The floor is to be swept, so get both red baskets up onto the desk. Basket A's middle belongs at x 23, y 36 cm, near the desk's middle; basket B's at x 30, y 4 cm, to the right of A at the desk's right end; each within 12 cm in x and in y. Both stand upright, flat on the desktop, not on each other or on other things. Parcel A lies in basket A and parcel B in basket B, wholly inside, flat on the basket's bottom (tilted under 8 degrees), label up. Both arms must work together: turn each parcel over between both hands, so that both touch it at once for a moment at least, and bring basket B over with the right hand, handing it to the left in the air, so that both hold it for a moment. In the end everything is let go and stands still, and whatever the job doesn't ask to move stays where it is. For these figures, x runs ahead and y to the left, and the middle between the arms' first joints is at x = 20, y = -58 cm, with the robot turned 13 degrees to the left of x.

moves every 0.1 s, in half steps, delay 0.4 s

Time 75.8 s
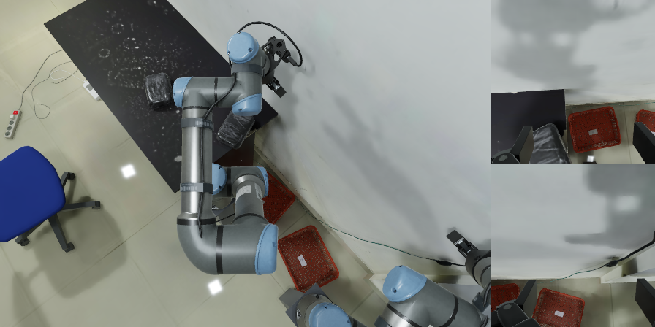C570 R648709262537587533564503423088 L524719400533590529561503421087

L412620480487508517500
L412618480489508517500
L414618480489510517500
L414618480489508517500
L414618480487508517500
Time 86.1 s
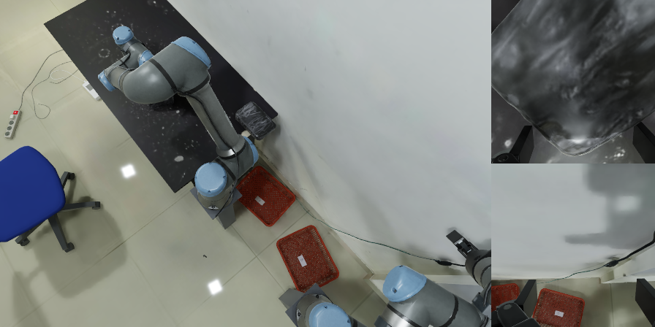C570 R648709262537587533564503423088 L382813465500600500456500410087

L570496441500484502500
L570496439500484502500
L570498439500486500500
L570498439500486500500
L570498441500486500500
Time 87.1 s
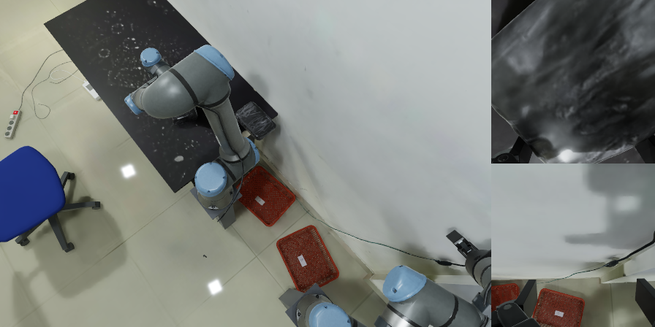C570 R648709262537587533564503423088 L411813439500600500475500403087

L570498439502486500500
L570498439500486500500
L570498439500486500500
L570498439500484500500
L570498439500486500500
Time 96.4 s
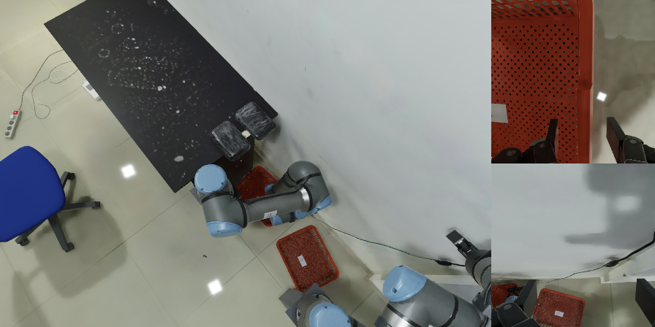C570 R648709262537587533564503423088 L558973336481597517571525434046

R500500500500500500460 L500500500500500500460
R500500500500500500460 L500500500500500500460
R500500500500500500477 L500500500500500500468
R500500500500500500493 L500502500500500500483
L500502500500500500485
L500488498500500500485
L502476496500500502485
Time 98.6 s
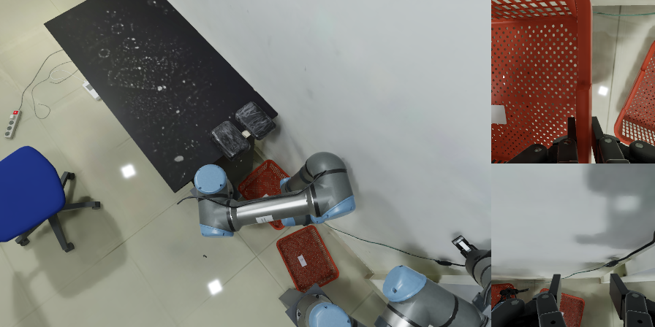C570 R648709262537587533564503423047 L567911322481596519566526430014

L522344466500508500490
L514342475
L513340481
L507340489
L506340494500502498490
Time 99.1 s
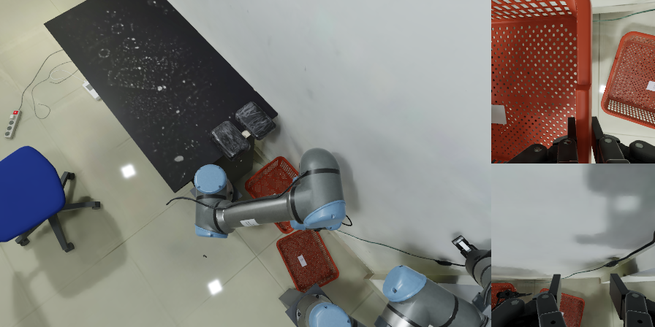C570 R648709262537587533564503423047 L574874310483597520560526425014

L502340496
L502340498
L502338498
L502338498
L502338500
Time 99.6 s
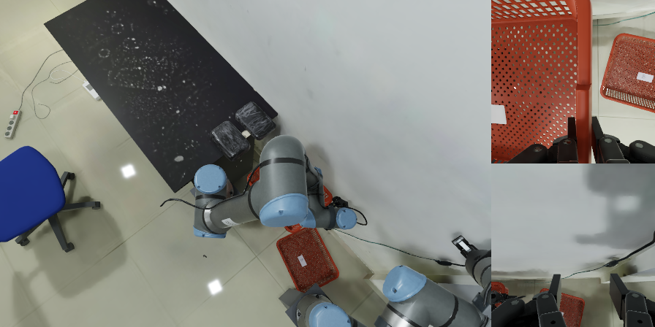C570 R648709262537587533564503423047 L576838308484597520559526424014

L502338500
L491342513
L480344524
L458364551
L443380568500502500490
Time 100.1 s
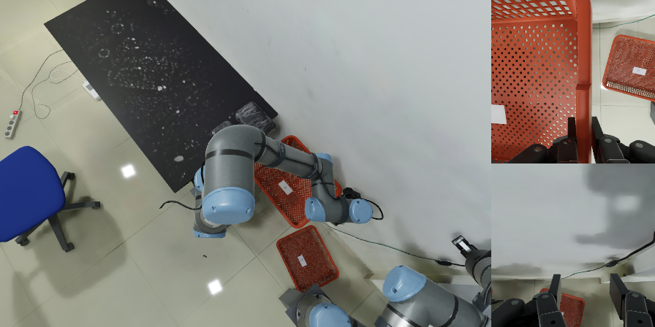C570 R648709262537587533564503423047 L576802307484597520559526423014

L419418596
L405442605500504500490
L396474616
L396486616502504498490
L394498620
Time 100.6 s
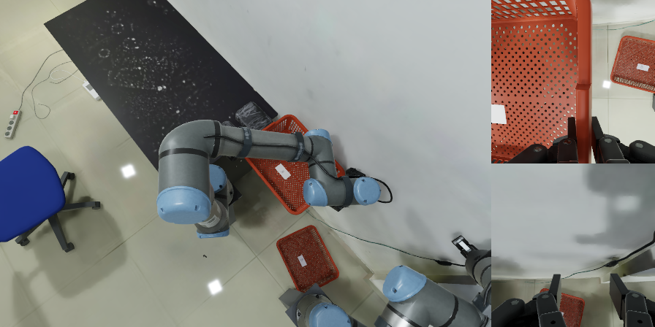C570 R648709262537587533564503423047 L569773315484597520559526423014

L396498618500504500490
L396500620
L396500618500504500490
L392500616502506498490
L390498612502508498490
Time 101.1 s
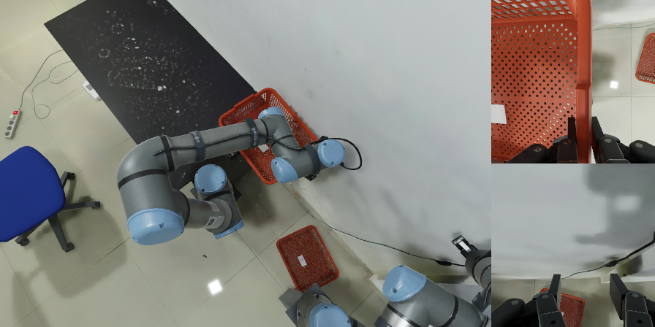C570 R648709262537587533564503423047 L544765344485597521556526422014

R490506505498502500500 L383500607500510500490
R481512509496502502500 L379500601500512500490
R456528523492504505500 L370504588500518500490
R438540535488506507500 L365502580502522500490
R409556551483510509500 L361504570502526500490
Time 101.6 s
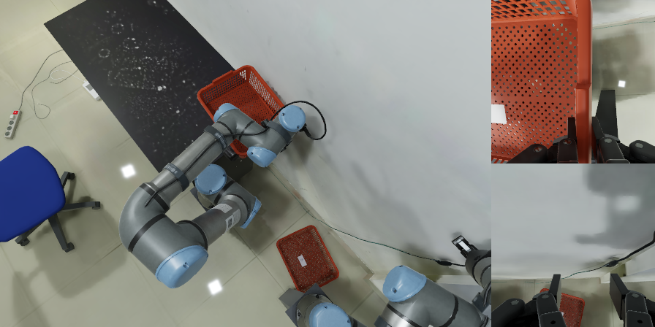C570 R648709262537587533564503423047 L522765368486597522553526420014

R396564558481512511500 L358504567502528500490
R384570563479514512500 L356504563500530500490
R386570562479514512500 L356504563500530500490
R384572563477514512500 L356504565500532500490
R384572563477512512500 L356504567502532500490
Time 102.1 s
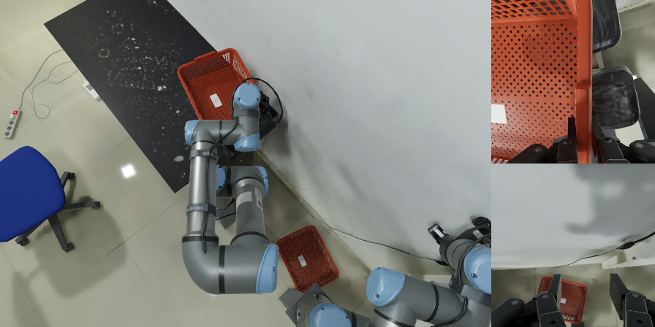C570 R635717269533591524560499420047 L489766389489597524539526412014

R384576563479512512500 L356504567500534500490
R388578562479512512500 L356504567500534500490
R394588558481512511500 L357502571500536500490
R400596555481512511500 L359504570502538500490
R407606551483512509500 L361504574502542500490
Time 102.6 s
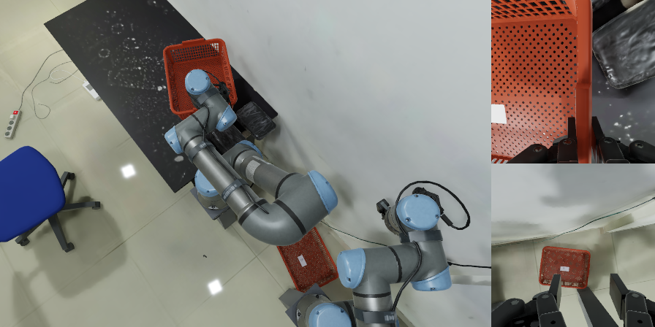C570 R609733283526596504551490415047 L456767404496597525516526405014

R415614548483510509500 L361504574500542500490
R427624541484508507500 L363504580500544502490
R435630537486506507500 L364504582500544502490
R448638530490506505500 L368504586502544500490
R456640525492506505500 L368504588500542500490
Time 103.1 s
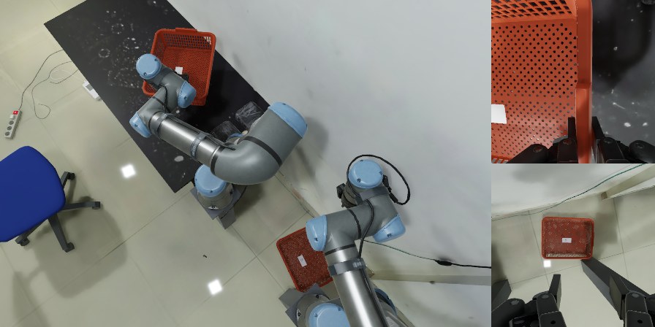C570 R586755296517598487544481412047 L424769420504597525487526404014

R471646518494504502500 L372506592500542500490
R479648514494502502500 L375506595500542500490
R490650507 L381506599500544500490
R494650504 L383506603502544500490
R500650502 L397520594500538500490
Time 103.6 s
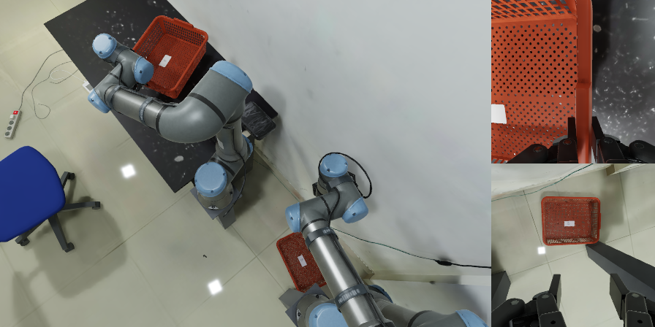C570 R573785304512597478541475412047 L393770439512597523456526414014

R502650502 L410534585500534500490
R504650500 L448566554500520500490
R504650500 L472586530500512500490
R504630500 L497588508
R502612500 L498572506
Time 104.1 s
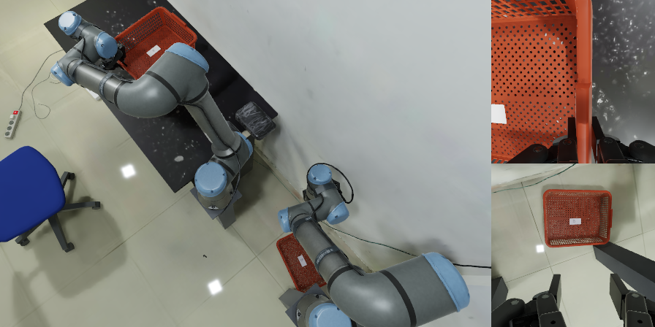C570 R571819306511597477540474412047 L366773460518597518430526433014

R502574500 L502550502
R502552500 L502538502
R502520502 L504520502
R502510502 L502510502
hold
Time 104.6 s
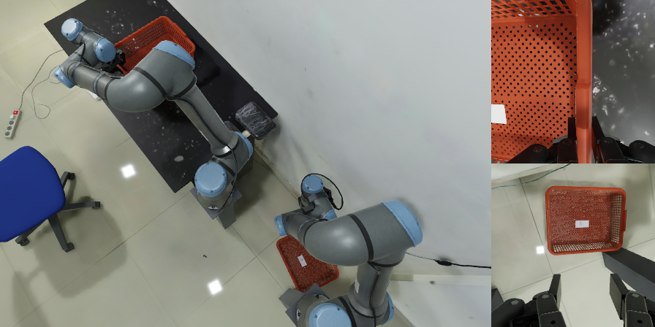C570 R571849306511597476540474412047 L361789466520597516426525438014

hold
hold
hold
hold
hold
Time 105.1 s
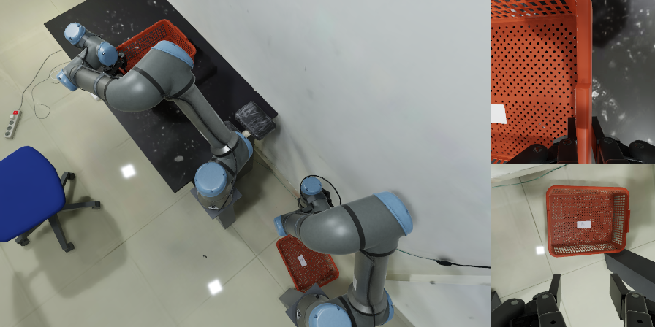C570 R571853306511597476540474412047 L361793466520597516426525438014

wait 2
R500514500 L502498500502500500531
R500526500 L500498500500500500531
R502562502 L498486498500500500531
R502586504 L492474495500500500523
R504624504 L489448491500500500511
R502640504 L483424487
R504654504 L489400489500496502500
R504654504 L501394490498494502500
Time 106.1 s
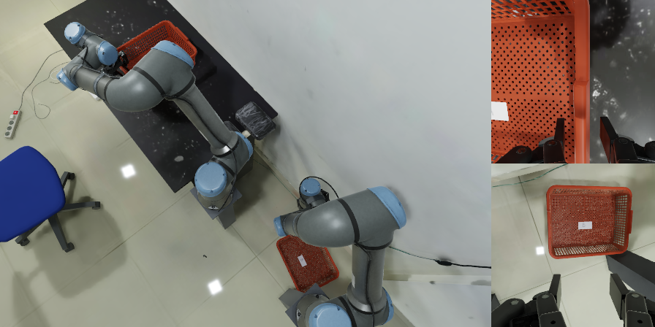C570 R572860307511597476540474412047 L361792466520597516426526438040

R504654504 L534402502494484506500
R504654504 L561414514491480509500
R504654504 L598428527487470511500
R506654504 L611432532485468513500
R504654504 L623436535483464513500
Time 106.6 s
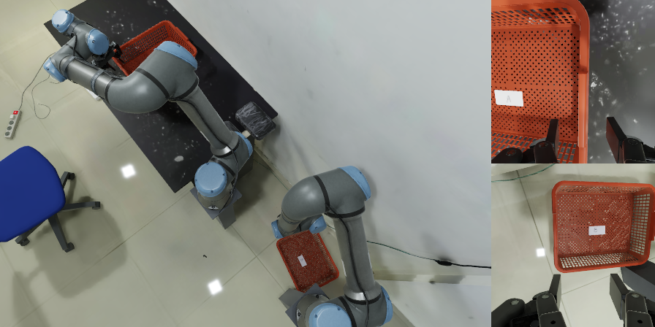C570 R572893308511597476540474412047 L360774464519597516427525436045

R504654506 L619436535483464513500
R504636504 L605444530485468511500
R504618502 L588450526489474511500
R502578502 L557466516492484507500
R502554502 L539476511496488504500
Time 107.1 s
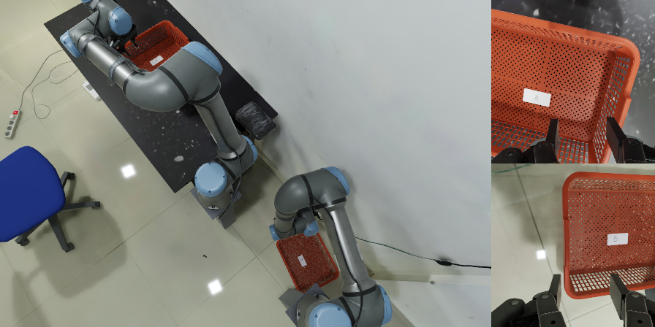C570 R573928309511597476540474412047 L382758470507599507443510419045

R502522500 L514488505
R500510498 L508496503
hold
hold
hold
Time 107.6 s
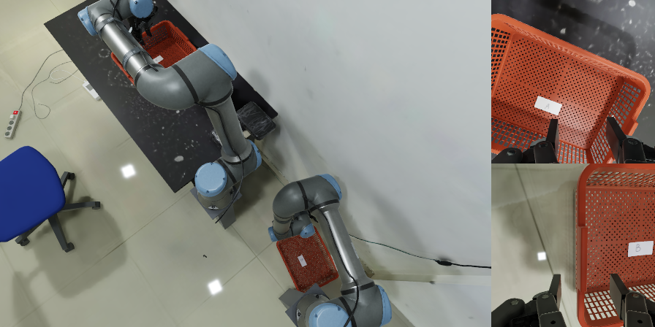C570 R574949310511597476540474412047 L398750475501600500457501410045

hold
R500510498
R502520496
R505542490
R507556485
R509570481
R509570481
R509570481
R509568481
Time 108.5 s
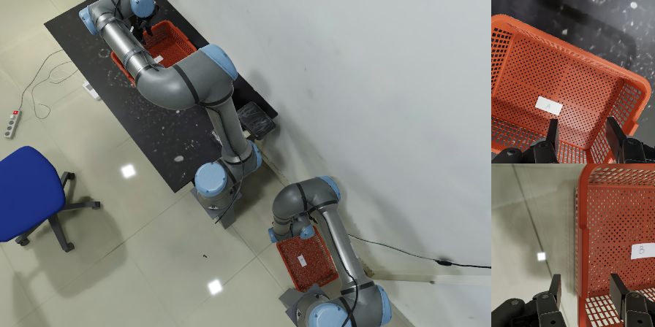C570 R574954308511597476540474412047 L399749475500600501457501410045

R507554485
R505538490
R502518496
R502508498
hold
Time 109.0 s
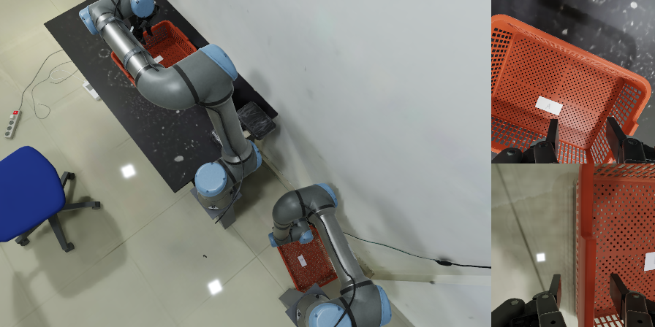C570 R576970304511597476540474412047 L399749475500600501457501410045

hold
R502500500500502500460
R502500500500502500460
R500502500500502500460
R500502500500500500471
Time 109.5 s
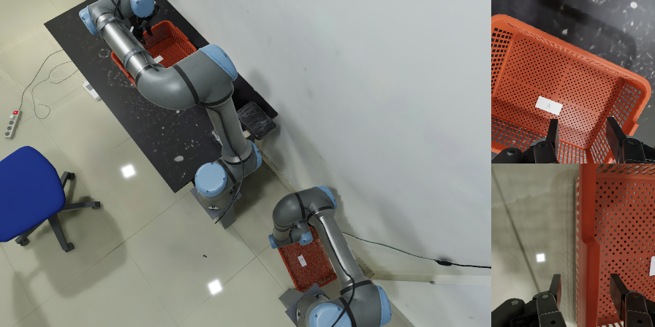C570 R576973303511597476540474412047 L399749475500600501457501410045

R500502498500500500486
R500500498500500500486
R502488500500500500486
R502476500
R506440506
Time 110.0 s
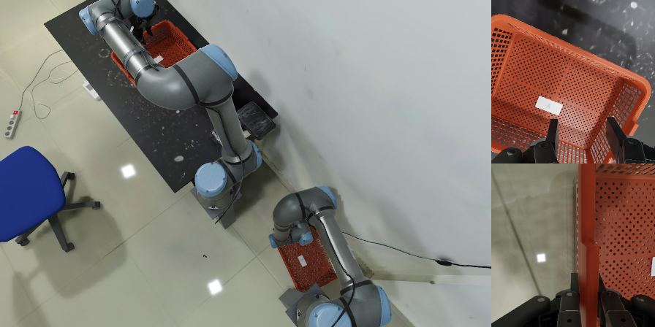C570 R577973303511597476540474412015 L399749475500600501457501410045

R507414514
R509376517500498500490
R506362522
R498348522502494500490
R492348523502492500490
